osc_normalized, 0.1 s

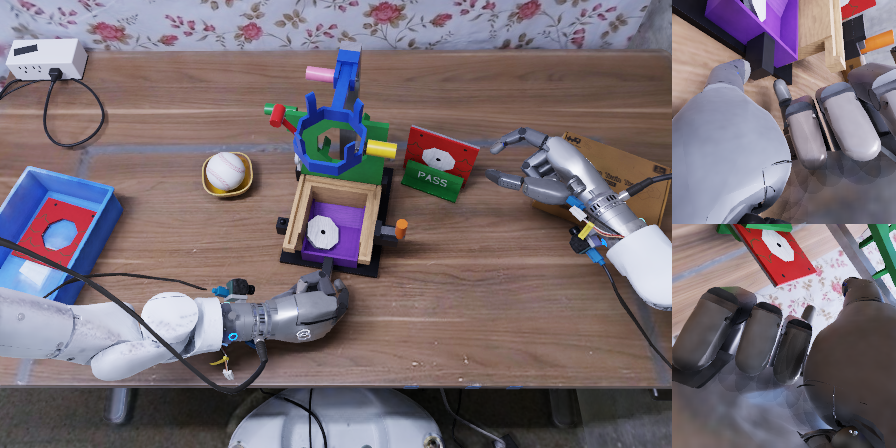R 596 -263 182, 29 85 -44, -93 36 6, 34, tips -49 -138 235, -46 -183 236, -19 -143 134, -1 -140 129, 18 -149 122. L 467 9 34, 86 -29 -42, -25 -96 16, 30, tips -59 145 226, -58 183 226, -29 149 127, -8 150 123, 8 157 114. Camera 149 -4 863, 46 -1 -89, -4 -100 -1

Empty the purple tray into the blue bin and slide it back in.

[0.000, 0.000, 0.000, 0.000, 0.000, 0.000, 0.23, 0.000, 0.000, 0.000, 0.000, 0.000, 0.000, 0.000, 0.000, 0.000, 0.000, 0.000, 0.000, 0.000, 0.000, 0.000, 0.008, 0.000, -0.005, 0.000, 0.000, 0.000, 0.32, 0.000, 0.000, 0.000, 0.000, 0.000, 0.000, 0.000, 0.000, 0.000, 0.000, 0.000, 0.000, 0.000, 0.000, 0.000]
